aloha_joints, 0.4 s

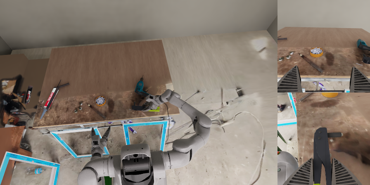R joints 0 -56 -66 -93 30 -29 50, 542 -96 50, 14 59 -79, 97 -22 0, 42. L joints 126 -16 -6 -163 5 18 -19, 335 252 189, 92 -2 -39, -2 -100 1, 119. Camera -148 -10 1418, 53 -4 -85, -10 -100 -2
[2.201, -0.287, -0.101, -2.837, 0.096, 0.309, -0.336, 0.99, 0.007, -0.970, -1.146, -1.629, 0.524, -0.513, 0.876, 0.35]

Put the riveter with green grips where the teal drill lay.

[2.201, -0.287, -0.101, -2.837, 0.096, 0.309, -0.336, 0.99, -0.049, -0.989, -1.108, -1.579, 0.486, -0.424, 0.926, 0.00]
